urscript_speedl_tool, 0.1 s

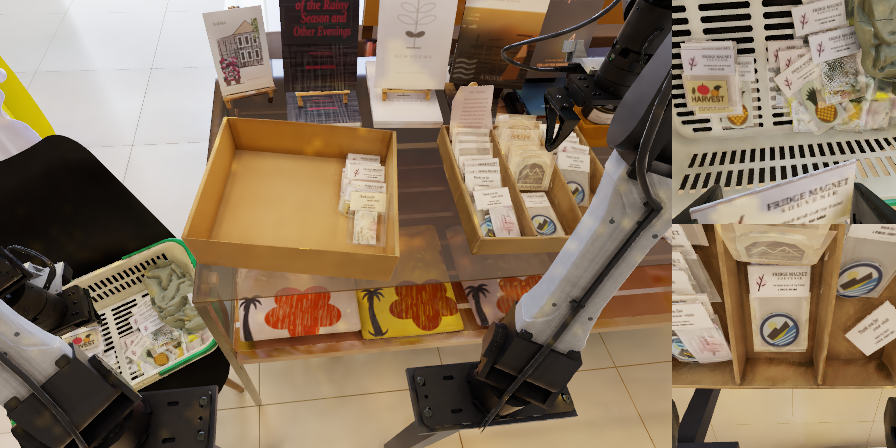R 383 404 437, 1 99 -12, 100 0 9, 97. L -439 736 260, 4 99 10, 89 -8 45, 58. Camera 572, 4 82 56, 100 -4 0

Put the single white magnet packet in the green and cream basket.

speedl(in_tool([0.000, 0.000, 0.000, 0.00, 0.00, 0.00]), a=5) # right
rq_move(1) # right
speedl(in_tool([-0.001, -0.081, 0.120, -0.01, -0.04, -0.09]), a=5) # left
rq_move(115) # left
